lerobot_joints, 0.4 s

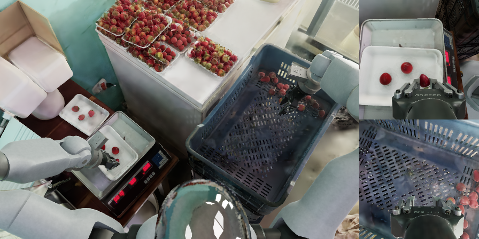R joints -119 -61 34 76 78 -1 -52, 526 -366 232, 4 20 -98, 96 -28 -2, 43. L joints 100 36 -18 -123 -94 18 4, 337 299 145, 20 -23 -95, -68 -73 3, 24. Camera -30 22 1277, 44 2 -90, 0 -100 -2
{"right_j1.pos": -118.5, "right_j2.pos": -61.2, "right_j3.pos": 34.0, "right_j4.pos": 76.0, "right_j5.pos": 78.2, "right_j6.pos": -0.6, "right_j7.pos": -52.1, "right_grip.pos": 42, "left_j1.pos": 100.2, "left_j2.pos": 36.3, "left_j3.pos": -18.3, "left_j4.pos": -122.5, "left_j5.pos": -93.8, "left_j6.pos": 17.5, "left_j7.pos": 3.6, "left_grip.pos": 24}

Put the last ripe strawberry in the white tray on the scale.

{"right_j1.pos": -118.5, "right_j2.pos": -61.2, "right_j3.pos": 34.0, "right_j4.pos": 76.0, "right_j5.pos": 78.2, "right_j6.pos": -0.6, "right_j7.pos": -52.1, "right_grip.pos": 43, "left_j1.pos": 100.8, "left_j2.pos": 36.0, "left_j3.pos": -18.7, "left_j4.pos": -122.4, "left_j5.pos": -94.0, "left_j6.pos": 17.5, "left_j7.pos": 2.8, "left_grip.pos": 43}
